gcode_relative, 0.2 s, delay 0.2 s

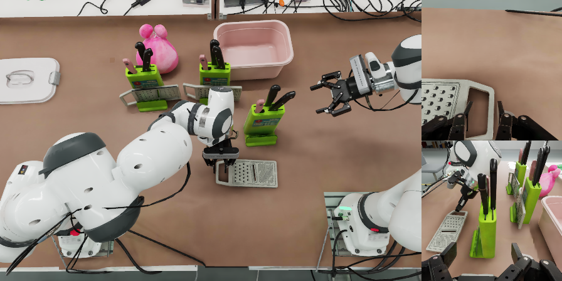R 366 -327 244, -6 83 -56, 100 7 0, 84. L 166 2 47, -58 0 -82, 0 100 0, 36. Camera -45 29 1035, 32 1 -95, -1 -100 -1

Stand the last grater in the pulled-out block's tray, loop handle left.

T1 G91 G1 X0.0 Y0.0 Z0.0 A0.0 B0.0 C0.0 S83.8
T2 G91 G1 X0.6 Y5.0 Z0.2 A0.0 B-0.2 C-0.6 S37.0
